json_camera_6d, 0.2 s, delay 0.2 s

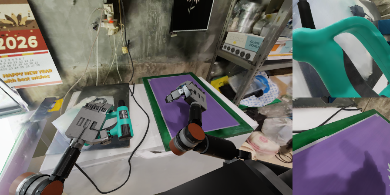R 151 6 697, -58 44 69, -71 15 -69, 119, tips -101 -40 148, -148 -180 139, -120 -198 136, -92 -216 134. L -198 148 599, -19 51 84, -29 -84 45, 90, tips -103 34 147, -136 174 142, -93 166 143, -49 152 132. Base. Head -20 38. Camera 576, 1 -80 -61
{"right": {"position": [0.151, 0.006, 0.697], "rotation": [0.404, 0.888, -0.221, -0.708, 0.150, -0.690], "gripper": 0.119, "thumb": [-0.101, -0.040, 0.148], "index": [-0.148, -0.180, 0.139], "middle": [-0.120, -0.198, 0.136], "ring": [-0.092, -0.216, 0.134]}, "left": {"position": [-0.198, 0.148, 0.599], "rotation": [-0.940, 0.155, -0.305, -0.286, -0.845, 0.453], "gripper": 0.090, "thumb": [-0.103, 0.034, 0.147], "index": [-0.136, 0.174, 0.142], "middle": [-0.093, 0.166, 0.143], "ring": [-0.049, 0.152, 0.132]}, "base": [0.000, 0.000, 0.000], "head": [-0.342, 0.663]}

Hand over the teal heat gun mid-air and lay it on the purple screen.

{"right": {"position": [0.133, 0.014, 0.685], "rotation": [0.382, 0.915, -0.127, -0.659, 0.173, -0.732], "gripper": 0.120, "thumb": [-0.101, -0.040, 0.148], "index": [-0.148, -0.180, 0.139], "middle": [-0.120, -0.198, 0.136], "ring": [-0.092, -0.217, 0.134]}, "left": {"position": [-0.196, 0.142, 0.593], "rotation": [-0.938, 0.118, -0.325, -0.236, -0.905, 0.353], "gripper": 0.038, "thumb": [-0.103, 0.034, 0.147], "index": [-0.136, 0.173, 0.142], "middle": [-0.093, 0.166, 0.143], "ring": [-0.049, 0.152, 0.132]}, "base": [0.000, 0.000, 0.000], "head": [-0.342, 0.663]}
